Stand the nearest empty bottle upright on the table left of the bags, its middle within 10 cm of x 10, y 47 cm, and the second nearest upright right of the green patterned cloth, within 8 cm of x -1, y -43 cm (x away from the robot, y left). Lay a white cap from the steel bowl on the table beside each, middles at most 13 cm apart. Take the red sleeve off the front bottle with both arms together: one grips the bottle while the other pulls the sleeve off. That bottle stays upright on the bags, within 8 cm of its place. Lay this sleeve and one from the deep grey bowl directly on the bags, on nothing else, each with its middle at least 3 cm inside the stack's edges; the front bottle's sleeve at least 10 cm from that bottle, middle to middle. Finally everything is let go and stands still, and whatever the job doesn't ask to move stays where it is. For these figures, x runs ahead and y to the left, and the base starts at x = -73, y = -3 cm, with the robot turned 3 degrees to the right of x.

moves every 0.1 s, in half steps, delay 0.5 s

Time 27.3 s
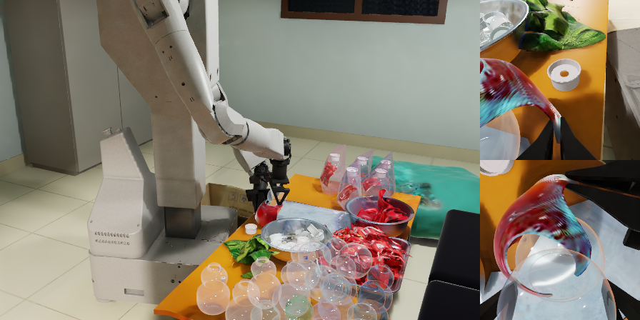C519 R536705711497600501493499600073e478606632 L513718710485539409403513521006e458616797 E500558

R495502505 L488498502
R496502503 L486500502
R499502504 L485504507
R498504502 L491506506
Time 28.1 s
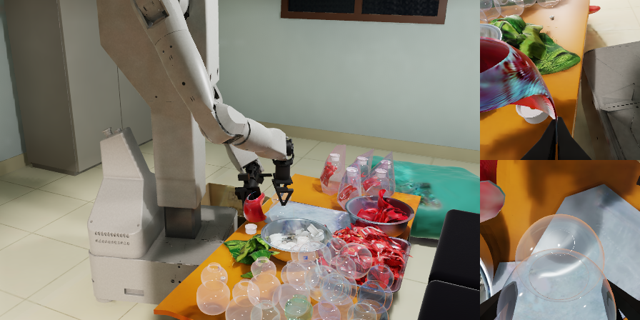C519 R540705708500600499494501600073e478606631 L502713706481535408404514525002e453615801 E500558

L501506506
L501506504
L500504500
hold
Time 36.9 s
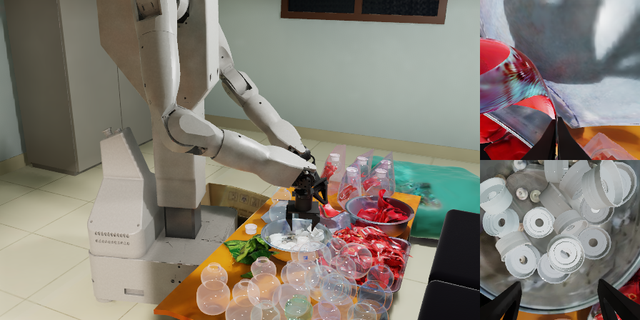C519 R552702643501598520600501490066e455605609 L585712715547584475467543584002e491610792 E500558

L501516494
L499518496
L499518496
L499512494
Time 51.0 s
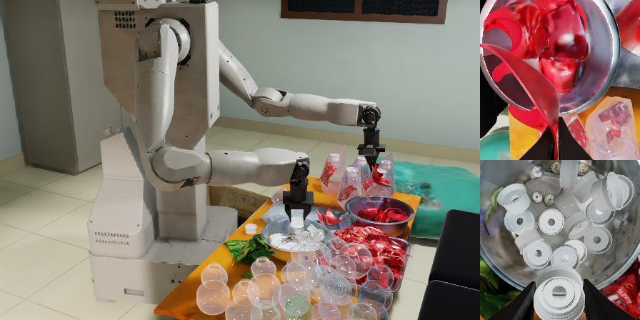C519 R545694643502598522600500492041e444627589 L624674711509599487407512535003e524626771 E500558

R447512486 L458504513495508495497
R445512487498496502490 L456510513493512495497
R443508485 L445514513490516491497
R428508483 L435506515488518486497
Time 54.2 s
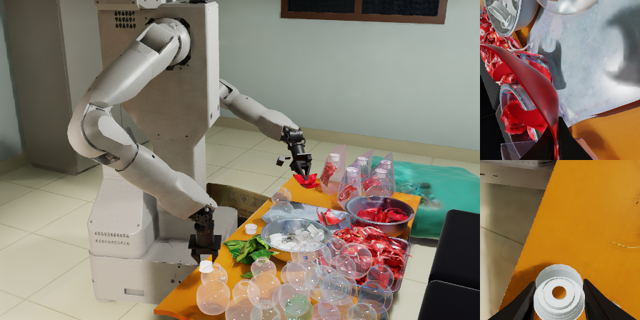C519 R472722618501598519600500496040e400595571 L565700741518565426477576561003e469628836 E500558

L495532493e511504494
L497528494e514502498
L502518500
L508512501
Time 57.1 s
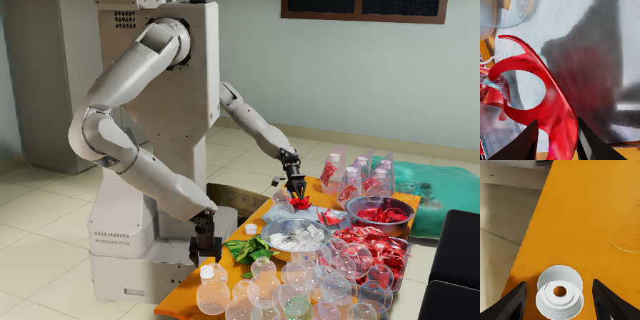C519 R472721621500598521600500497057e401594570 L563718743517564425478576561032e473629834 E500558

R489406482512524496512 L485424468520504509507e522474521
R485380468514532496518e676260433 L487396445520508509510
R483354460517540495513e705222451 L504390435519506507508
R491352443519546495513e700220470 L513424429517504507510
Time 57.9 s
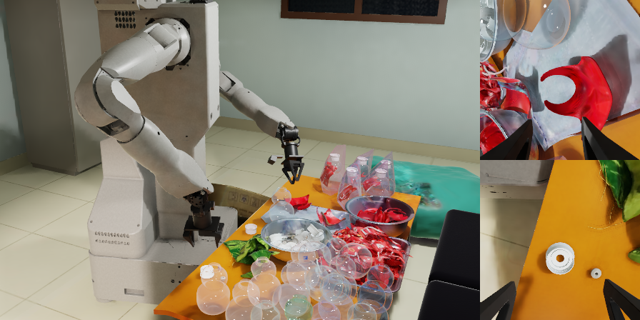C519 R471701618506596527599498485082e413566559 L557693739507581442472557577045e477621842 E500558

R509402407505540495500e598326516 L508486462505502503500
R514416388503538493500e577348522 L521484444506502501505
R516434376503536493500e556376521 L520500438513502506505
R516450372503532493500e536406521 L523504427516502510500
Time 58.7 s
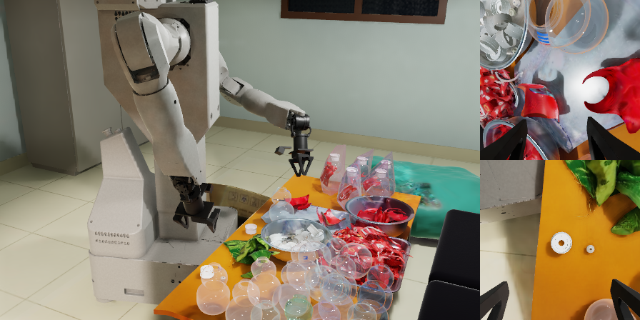C519 R468681607516591538592500460088e434531556 L560687724499590457471541587053e490627828 E500558

R501500443500510500500 L516496435507502505500
R508498446502508498500 L518490432507502505506
R507494440506510497500 L520500438513502508506
R509496419503514495500 L528508433517502507500
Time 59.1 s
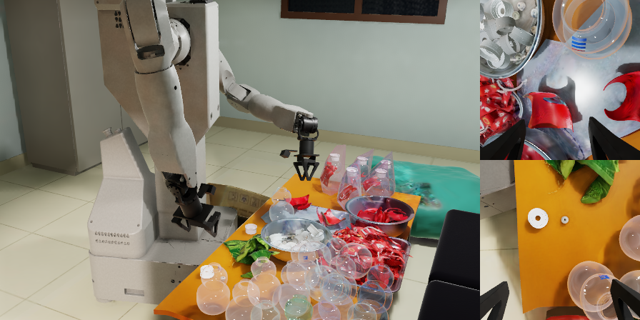C519 R472676590524589538587498450088e438521559 L564687713493594465471532590056e498631815 E500558

R503500441502510498500 L518496438507504503500
R510514464502508498500 L516492435507504505505
R516528471504508499500 L520502436513504508505e552480423
R517538465506510499500 L523510429518502509500e560472407
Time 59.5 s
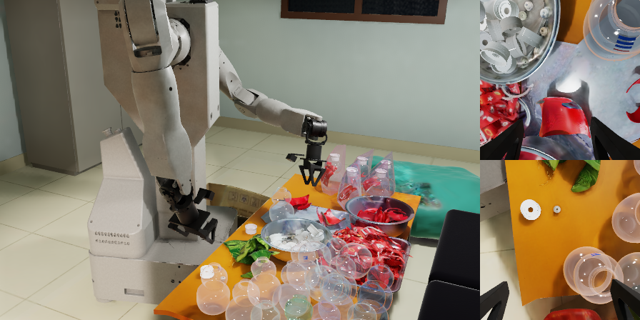C519 R472676579527588539583499444088e437521559 L568687702488596474471521593060e506633801 E500558

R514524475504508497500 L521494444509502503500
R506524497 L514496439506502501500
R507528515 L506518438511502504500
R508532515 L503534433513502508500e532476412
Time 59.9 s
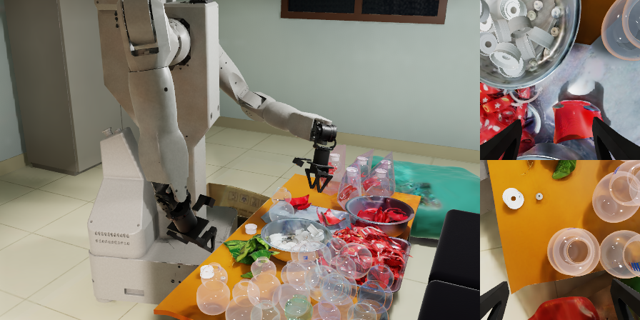C519 R472677568529588538579500438088e435523558 L571689691482597483472511595063e514632786 E500558

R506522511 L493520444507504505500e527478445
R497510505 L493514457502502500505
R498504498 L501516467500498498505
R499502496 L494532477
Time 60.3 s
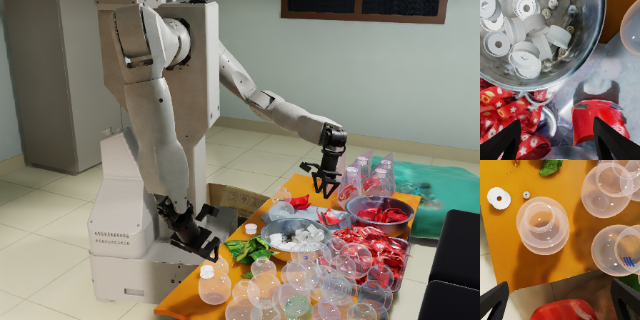C519 R475681565532587538577500436088e432529557 L575689680480597490472504596063e522628773 E500558

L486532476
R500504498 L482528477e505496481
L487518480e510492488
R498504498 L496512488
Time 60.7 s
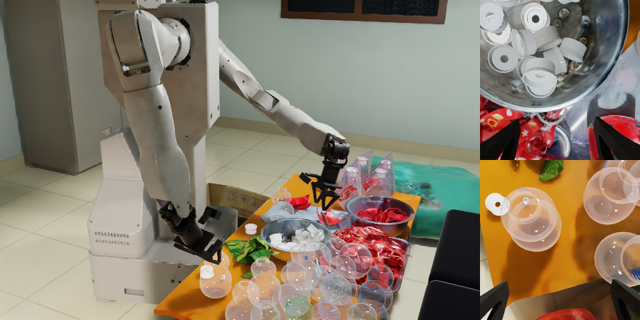C519 R476684568533586539576500435088e431532556 L573693670477597494474500597066e524626763 E500558

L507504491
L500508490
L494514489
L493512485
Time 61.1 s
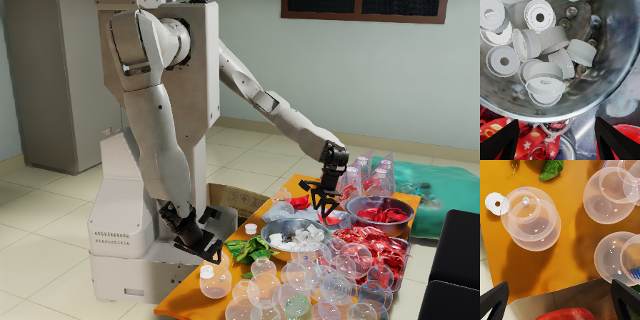C519 R476684567533586539576500435088e431532556 L568700668476597496475498597066e524626760 E500558

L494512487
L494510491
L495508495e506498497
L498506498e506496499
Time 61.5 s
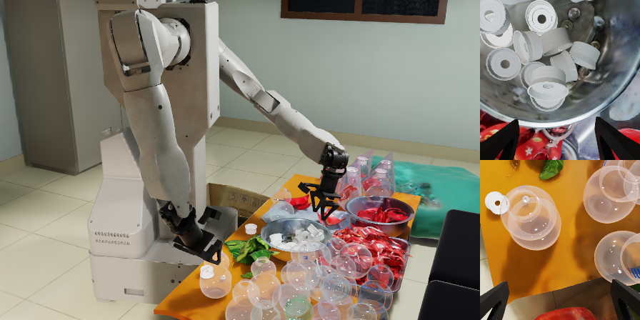C519 R476684567533586539576500435088e431532556 L570700667477597495474499597066e525625758 E500558

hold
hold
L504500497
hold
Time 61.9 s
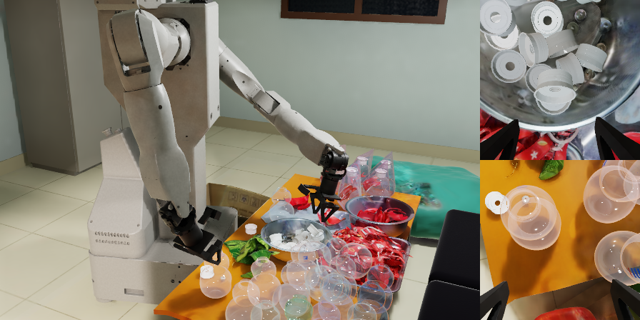C519 R476684567533586539576500435088e431532556 L569702665477597495474499597066e524625757 E500558

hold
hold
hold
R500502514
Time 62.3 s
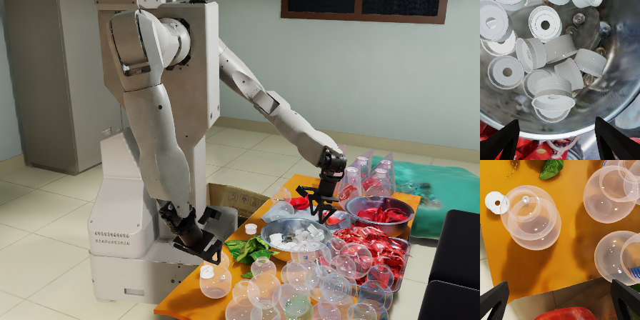C519 R476684567533586539576500435088e431532556 L568702665477597495474499597066e525625757 E500558

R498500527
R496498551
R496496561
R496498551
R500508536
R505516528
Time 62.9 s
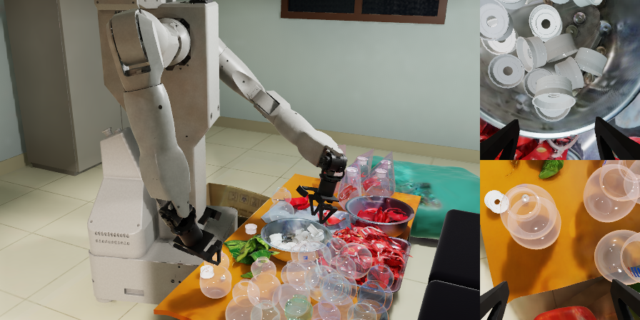C519 R476684569533586538576500435088e431532556 L569702665477597495474499597066e525625757 E500558

R504518526
R506516525
R503512520
R504512512
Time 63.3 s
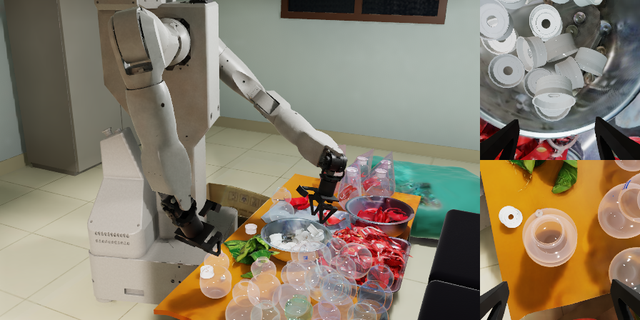C519 R475684579532586539577500436088e431531556 L569702665477597495474499597066e525625757 E500558

R506514509
R508516509
R506516509
R505514505
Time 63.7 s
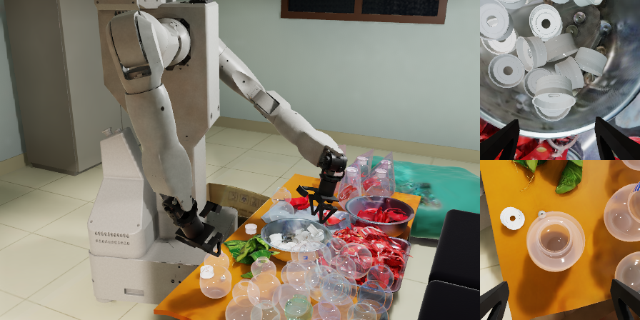C519 R476686582532587538577500436088e430534556 L569702665477597495474499597066e525625757 E500558

R503508504
R500504502
hold
hold
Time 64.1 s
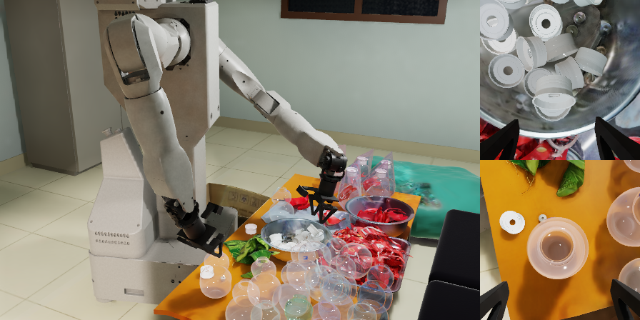C519 R477689583532587538577500436088e429537556 L569702665477597495474499597066e525625757 E500558

R508512509 L493514497500502500500
R513522516 L489524494500504502500
R516538526 L485534494500506502500
R513548530 L482536489500506500500
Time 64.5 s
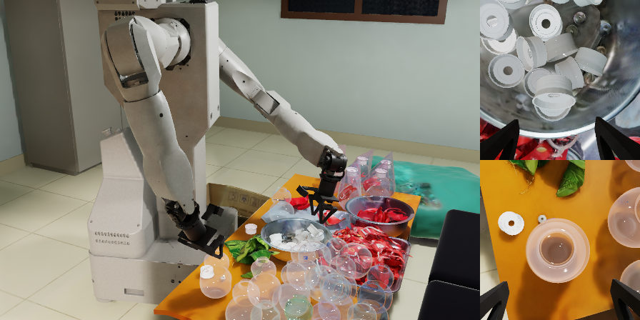C519 R477689584532587538576500436088e427539555 L569702665477597495474499597066e525625757 E500558

R513552530 L484536490
R513552530 L483538495
R514544524 L486536498
R513538520 L488534498
R508522511502500500477 L491520497500502502466
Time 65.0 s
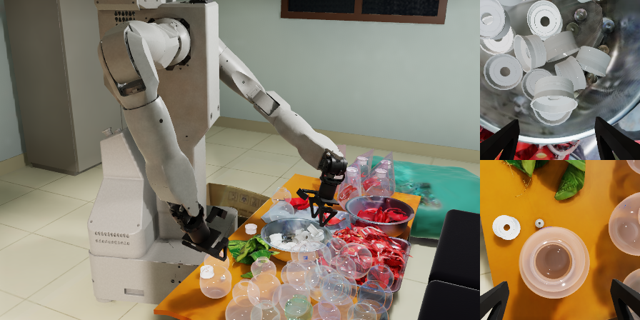C519 R480695587532587538577499436088e424546555 L568706664477597495476499597066e524625755 E500558

R511506504500502498477 L493508497500502502466
R506500499500500498487 L495502497498502500478
R506498497500500498494 L496504499500502500485
R504500499500500498494 L496504501500500500485
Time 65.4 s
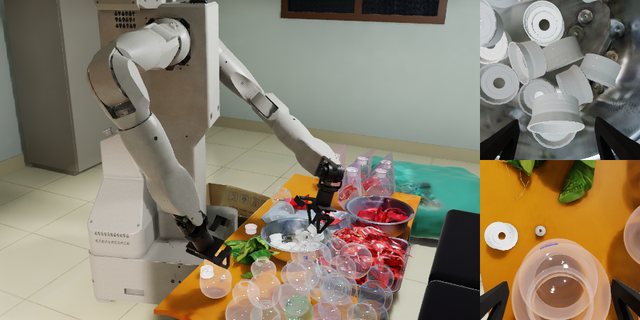C519 R481704592531587539577501436088e418558556 L566713664477597495476499597066e522626753 E500558

R504500499500500500494 L498502498500500500485
R502484502500500500504 L500490502
R503468504 L500476500
R497448507 L498462500
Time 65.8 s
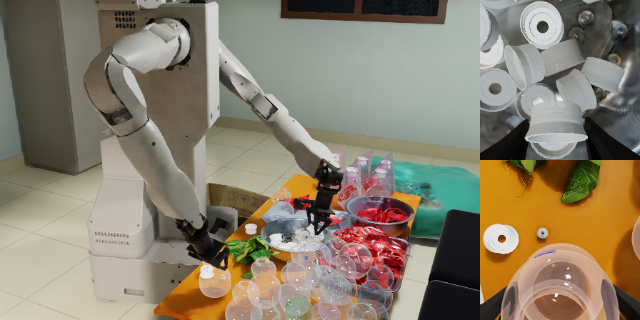C519 R481705593531587539576501436072e416561557 L566714663476597495477499597048e522627752 E500558

R493436509 L499456506
R490426516 L502448514
R488452512 L506468513
R492446515 L504464513
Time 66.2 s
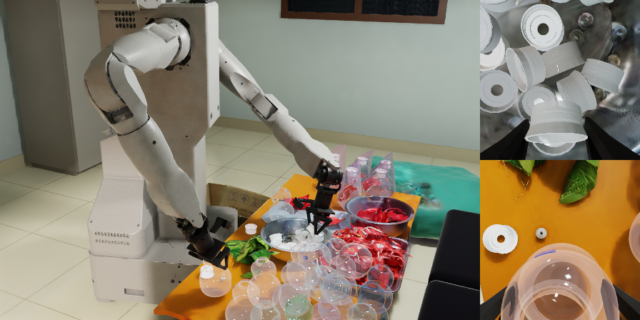C519 R482702592532587538576501435072e419557556 L564712663476597496478499598048e522627753 E500558

R494458513 L501462516
R490466516 L498458514
R499480506 L501470516e519486531
R500488502 L500476514e521484527
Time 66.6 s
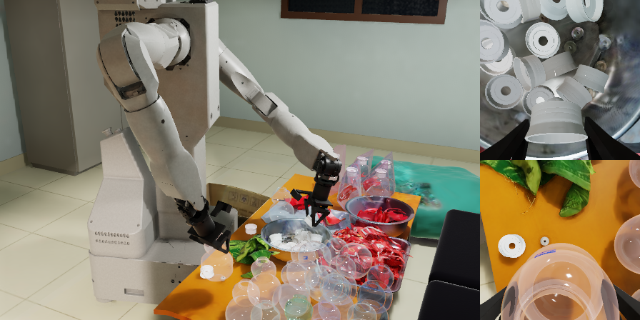C519 R482689595531587538577500436072e426542555 L564703664476597495478499598048e523626758 E500558

R499490506 L508476513
R497494507 L507484507
L501490506
L499490506
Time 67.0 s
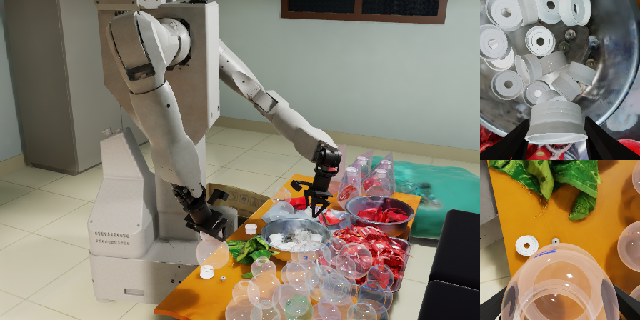C519 R481682596531587537577500436072e431533556 L563696666475597495477499597048e525625762 E500558

L499488508e517484516
L499488508e519482517
L508484509
L509488503
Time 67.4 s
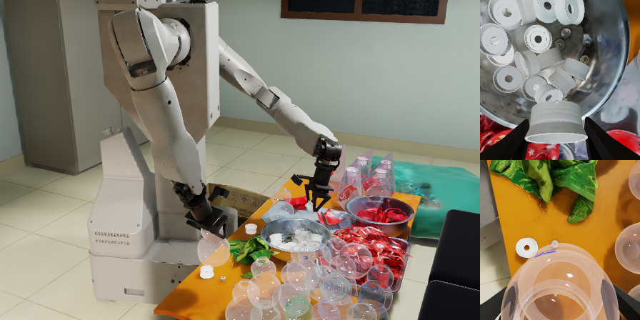C519 R481681597531587538577500436072e432532556 L564693667476597496478499598048e528622766 E500558

L504496501
hold
hold
hold
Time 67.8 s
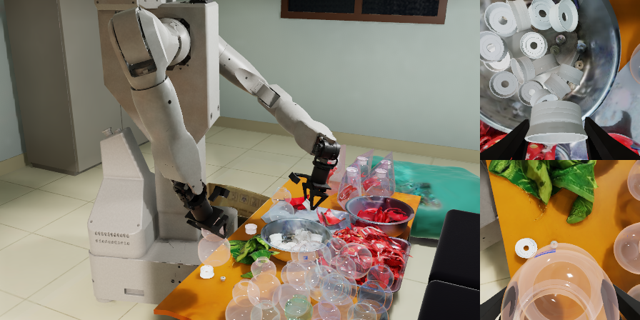C519 R481681598532587538577500436072e432531556 L562691669476597496478499598048e529621767 E500558

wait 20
R507498517500502500500 L501500520500500498490
R514492534500506500500 L502496540501500494490
R519486552500506500500 L509494565502500489490
R523484557500506500500 L513496579504500489490
R528482558502506500500 L512494583504500489490e509478582
R527484554502506500500 L509494582502500489490e509474582
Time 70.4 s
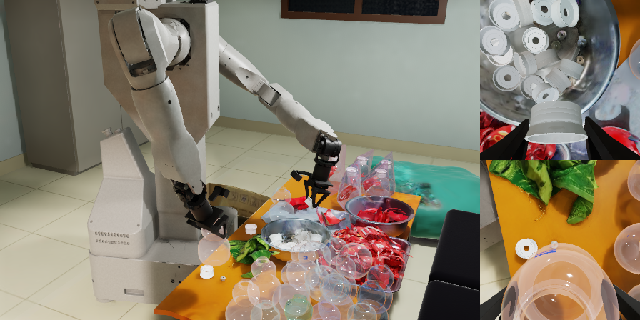C519 R481681598532587538576500435072e432531556 L563689669476597495478499598048e530620771 E500558

R527488552500506500500 L509494580502502488490
R529488552500506500500 L517488578502500488490
R521492539 L513492557502500489490
R520492537502502500500 L507498556501500492490
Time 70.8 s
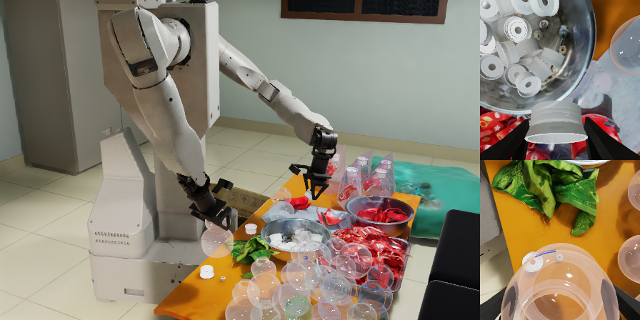C519 R485677608534587536573500432072e432532556 L564687682482598497478499597048e531618782 E500558

R527492540500504500500 L506498564500502490490
R538488547 L504496572502502489490
R525490541 L506502562503500491490
R522492537502504500500 L506504562503500491490
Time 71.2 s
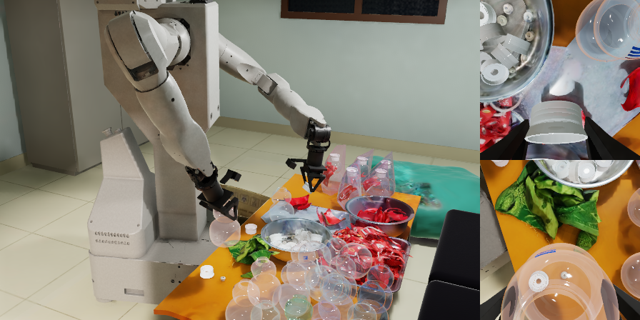C519 R490674618535587535570500429072e430536556 L565685697489599499478499598048e530614797 E500558

R530492538 L503504566502500489490e485478559
R540488544 L500502573502502489490
R530492538 L504502560503500491490
R526496534 L506504562503500491490
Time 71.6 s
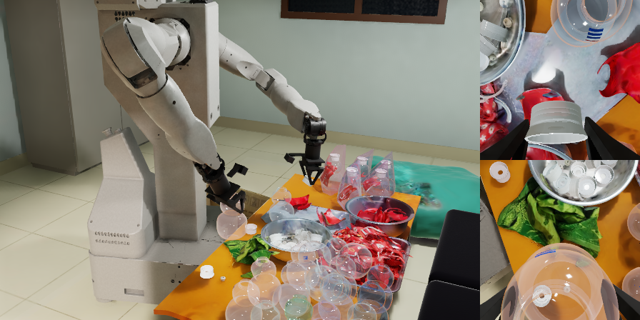C519 R496672625536587535569500428072e427542555 L566683708496600499479500598048e528611807 E500558

R534494535500502500500 L507506566500502490490
R543488542 L500506573500502490490
R534490537 L502506561503500493490
R532492533 L498514565505500493490
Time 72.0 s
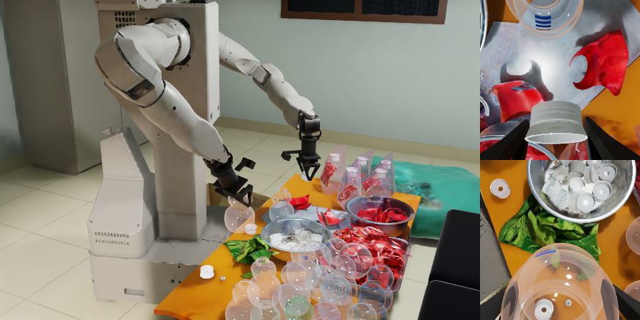C519 R503669632537586534567500426072e423552555 L565684721501600502480499598048e525607818 E500558

R540492532 L498514565503502491490
R553486538 L495514572501502492490
R542488534 L498512563503500493490
R542488532e511564518 L500512565503500493490
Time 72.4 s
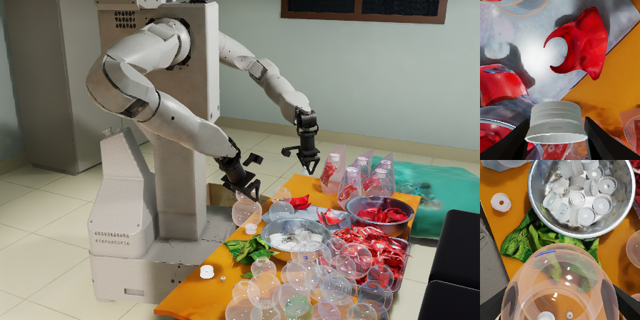C519 R508668639537587533567500425072e418567558 L568683733509600502479500598048e520603828 E500558

R538492534e522564521 L499514567503502491490
R547490541 L494516574502502489490e455488546
R550484534e528562522 L494514560503500493490e463494534
R547486539 L490518562503500495490
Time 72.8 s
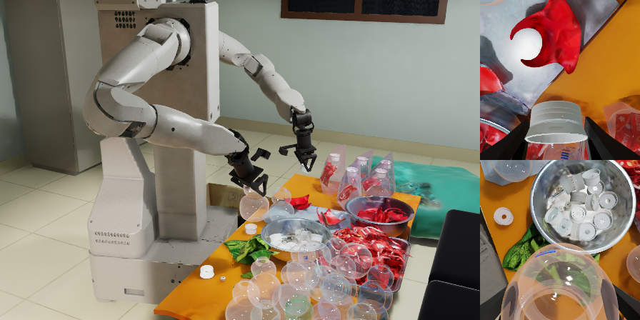C519 R516665645538586534567500426072e415582562 L568684745514599503480500598048e515599836 E500558

R538492534 L496516565503502491490
R545490541 L498514573502502489490
R533492539e543532513 L498512563503500493490
R530494538502498498500e548522508 L496516563503500495490
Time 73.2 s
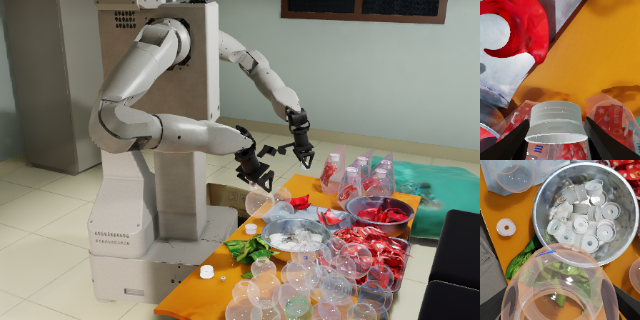C519 R521664652537587534567501426072e419594566 L567687758520598505480499598048e508596844 E500558

R536492535 L496520565503500493490
R549486539 L498522573503500491490
R538486534e563502500 L495516559503500493490
R531492540500496500500e570494497 L497524559503500495490
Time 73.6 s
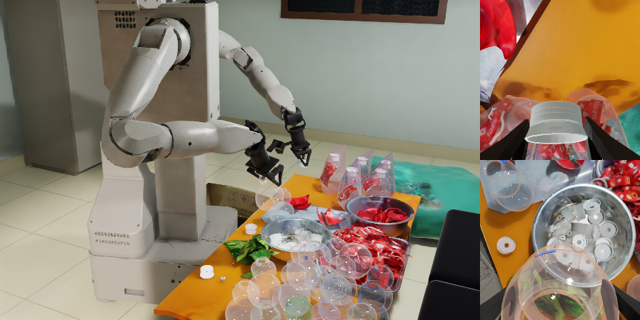C519 R527663659536587534567501426072e425604570 L568687769526596505481500598048e501592851 E500558

R537490543 L502536561501502494490
R545488554e589504510 L501544567501500494490
R542488546e576500508 L494534552504500497490
R537490555501496496500e576508516 L497540547
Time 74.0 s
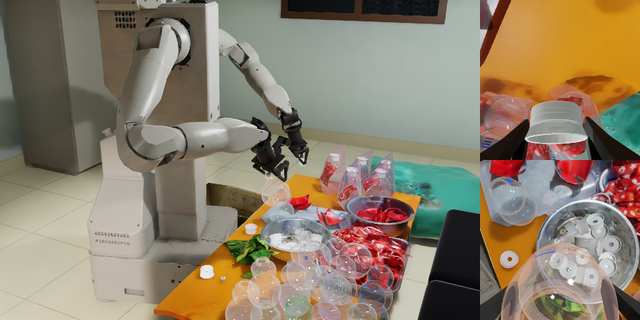C519 R532662666536587534568501426072e435607572 L567690781531595506482499598048e496588856 E500558

R538490559e576510520 L504554540499500496490
R540490562499496496500 L505568542
R530488546 L497552531
R526492550 L496556523
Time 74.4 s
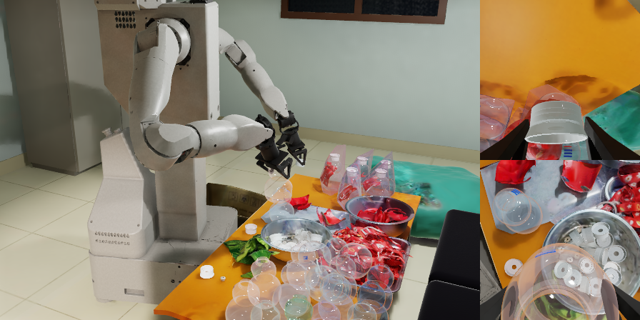C519 R535662673535587534569501427072e446606573 L567696792534594507482499598048e492586859 E500558

R524500559500498500500e567508528 L503562520
R521502557e567504528 L505560517e497538484
R535488565502494498500 L502550514e496534486
R537488569501496496500 L489552510
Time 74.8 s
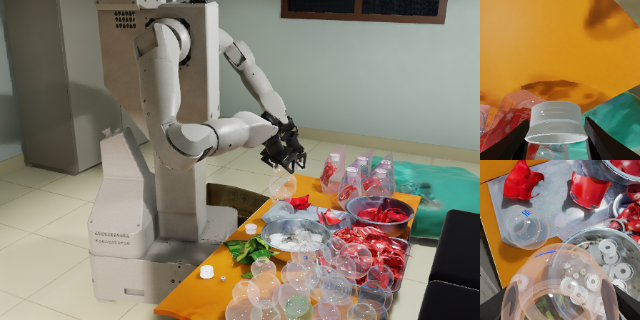C519 R542660684536586536570500429072e459608576 L568706801536593508481499598048e491588859 E500558

R528500558 L486546504
R519502568502494500500e565504538 L498536500
R518504574502494502500e570500544 L500536498
R526498561 L502532498
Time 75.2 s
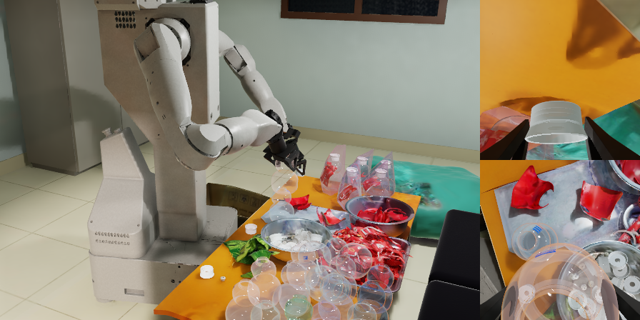C519 R544662694534587536572501430072e470610582 L570714804537592507481500598048e491592857 E500558

R538492561501498496500 L501518494
R526500573502494498500e565500550 L499508494
R517506566e566488542 L498506498
R521500566 L498506500502502500519
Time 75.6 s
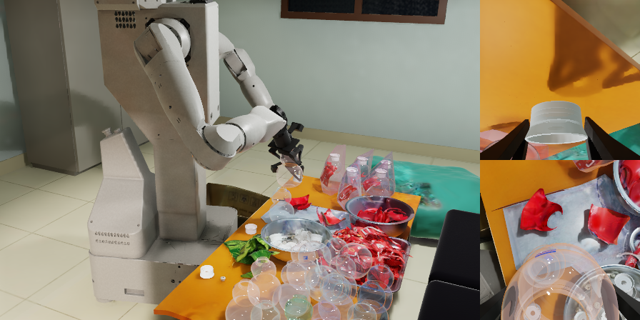C519 R546664706531588536574502432072e480613590 L569722806536593507481499598048e491595855 E500558

R530496570501496496500 L500506498502502500519
R520502564e556490548 L497506496500502500515
R515506568500496500500e561482551 L500504498
R520504572500494500500
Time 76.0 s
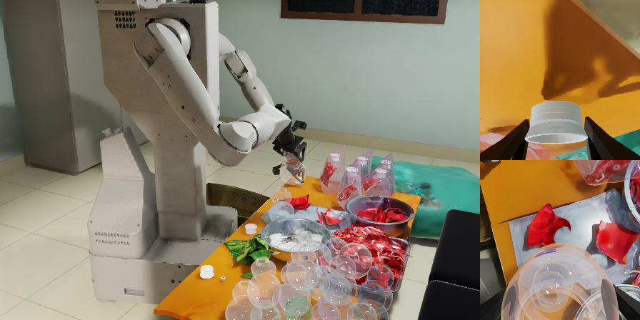C519 R551665718531588537575501434072e491613598 L570723805536593507482500598048e492597854 E500558

R528500562
R517506568502496498500e549486555 L494488501
R510514573e552482560 L488474500
R515510558498496498500 L488472498
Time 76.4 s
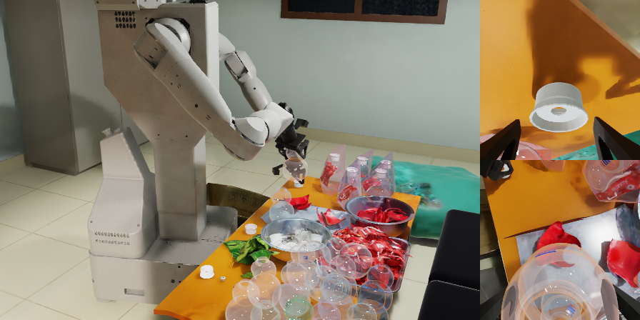C519 R553666730530588538577501436072e501612608 L570723805537593507483500598063e492597854 E500558

R523498565501496496500 L484458517500498502500
R513508567 L480444526
R513514565500496500500e528498560 L477436532501498504500
R511518565e528496560 L483442547501498506500
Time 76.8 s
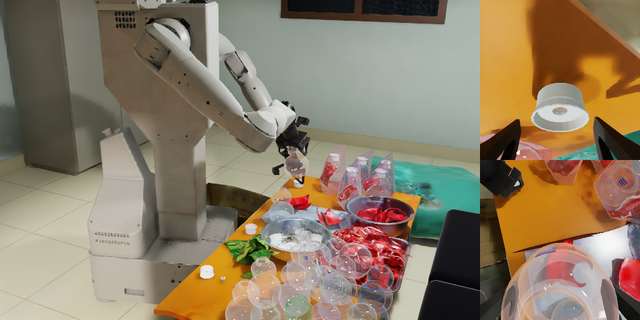C519 R557669741530588538578501437072e509610618 L568722803536593506484500599063e491596855 E500558

R508520563500494500500 L489448555499500506500
R512520561 L486450561499500506500
R509514541 L492466548
R507522543 L491466546499498506500
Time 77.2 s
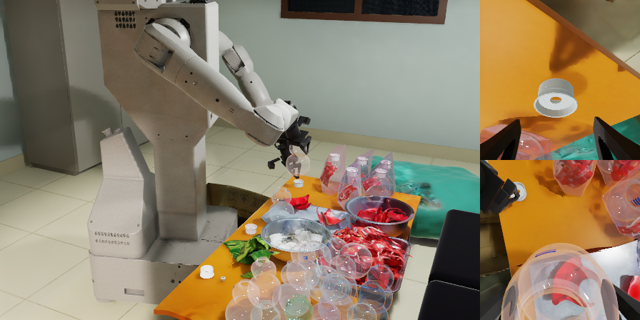C519 R561669753531587539578500438072e515609628 L562713807534594507483499599063e487589860 E500558

R507536554502496500500 L487464547497500509500
R513550559 L487454555497500509500
R501534546 L496466549
R499536543 L495468547501498504500
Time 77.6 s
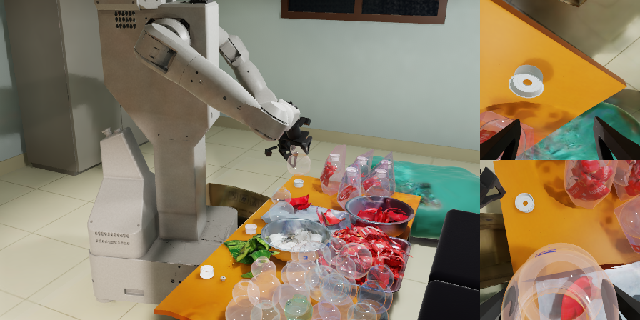C519 R563672764530587539580500439072e519609639 L559704818530595508483498598063e482579865 E500558

R503550542 L487466545497500507500
R512568539e475542559 L486460549497500507500
R501550530e470544543 L495468545
R489554530 L496474537501498504500
